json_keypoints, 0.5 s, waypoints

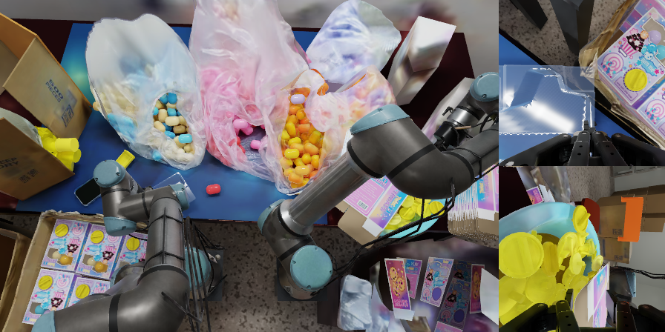R 291 -523 195, -66 58 -47, -41 23 88, 46. L 224 368 44, -1 0 -100, -58 82 0, 1. Camera -103 0 1209, 38 0 -93, 0 -100 0
{"right": {"points": [371.1, -592.9, 250.9, 305.1, -530.5, 165.8, 277.7, -515.1, 223.9]}, "left": {"points": [224.3, 368.2, 164.4, 217.5, 377.0, 44.5, 229.7, 359.6, 44.4]}}

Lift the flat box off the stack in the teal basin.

{"right": {"points": [368.9, -592.3, 251.2, 294.7, -525.2, 183.7, 283.9, -519.1, 206.8]}, "left": {"points": [227.8, 365.1, 164.5, 222.0, 373.8, 44.5, 232.4, 356.7, 44.4]}}
